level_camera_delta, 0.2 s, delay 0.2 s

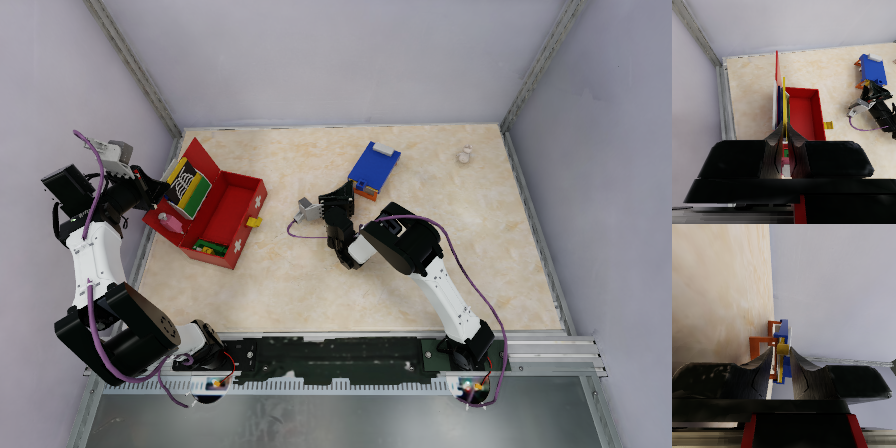R 12 805 570, -3 6 100, 0 -100 6, 26. L -432 633 464, 30 35 89, 95 -14 -27, 4. Camera 862, -2 88 48, 100 3 0

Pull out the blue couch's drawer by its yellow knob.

R499498500500499500474 L497491501501500501515
